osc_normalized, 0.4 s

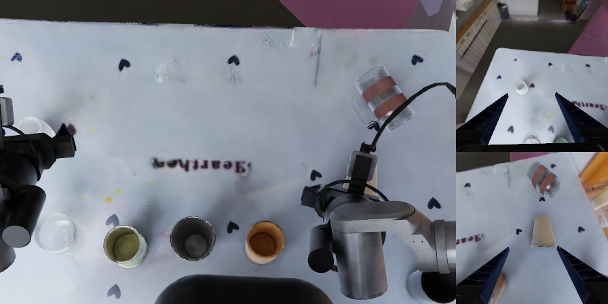R 351 -231 127, 53 -14 -83, -22 -97 2, 102. L 420 335 242, 73 10 -67, 13 -99 0, 103. Camera 118 -13 1130, 29 1 -96, 3 -100 0

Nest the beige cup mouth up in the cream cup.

[-0.001, -0.194, -0.109, -0.042, -0.359, -0.024, -1.00, 0.000, 0.000, 0.000, 0.000, 0.000, 0.000, -1.00]
